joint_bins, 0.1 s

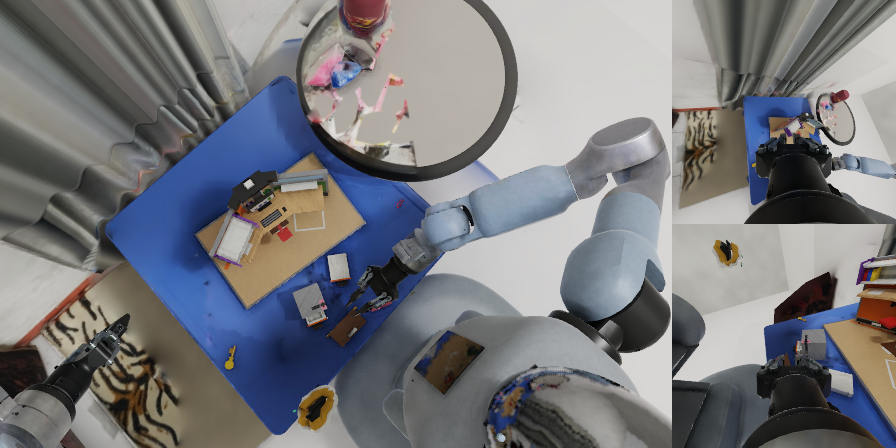R joints -41 34 -42 110 36 -8 -20, 234 29 81, 7 84 -53, 95 -21 -21, 25. L joints -105 -59 162 -94 -135 40 45, 491 291 471, 28 -51 -82, -26 -86 44, 16. Camera 267 52 1304, 10 -11 -99, -73 -69 0

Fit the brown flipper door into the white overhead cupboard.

128 128 127 129 126 127 129 62 128 128 128 128 128 128 128 39
